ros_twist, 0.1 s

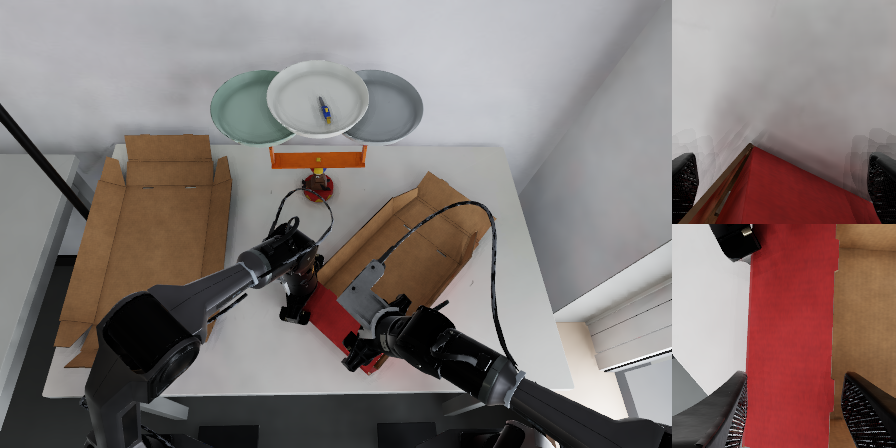R 189 -67 126, 25 28 -93, 75 -66 0, 54. L 284 35 24, -4 -7 -100, 98 -20 -2, 94. Camera -3 1 850, 48 -3 -87, 1 -100 3

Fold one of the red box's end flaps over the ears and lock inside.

right_twist: {linear: {x: -0.006, y: 0.015, z: -0.022}, angular: {x: 0.02, y: 0.01, z: -0.04}}
right_gripper: {position: 0.055}
left_twist: {linear: {x: 0.000, y: 0.000, z: 0.000}, angular: {x: 0.00, y: 0.00, z: 0.00}}
left_gripper: {position: 0.094}
